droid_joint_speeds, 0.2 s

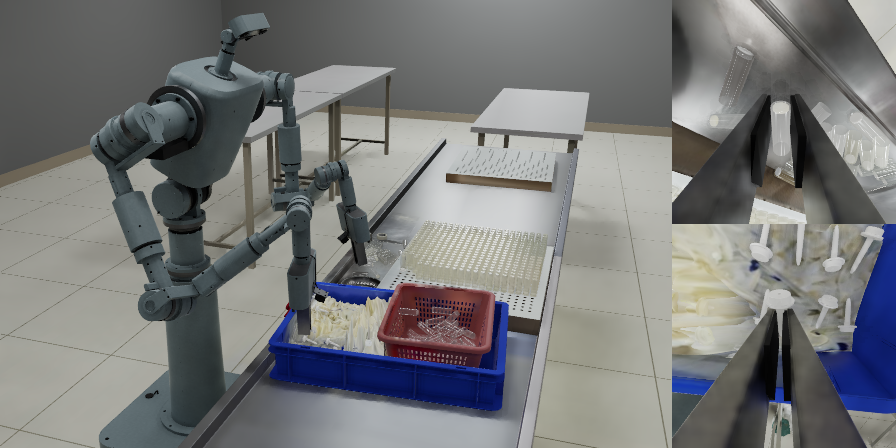R joints 146 -73 -102 -100 29 127 6, 398 -311 85, 1 3 -100, 23 -97 -3, 3. L joints -114 -87 143 -122 10 119 90, 356 250 32, 16 11 -98, -65 76 -2, 14. Camera 973 -1678 889, -32 88 -34, 94 34 0

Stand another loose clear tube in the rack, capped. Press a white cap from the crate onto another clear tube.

[0.18, -0.36, 0.17, -0.15, 0.14, 0.15, 0.21, 1.00, -0.11, -0.42, -0.45, -0.21, -0.11, 0.22, -0.42, 1.00]
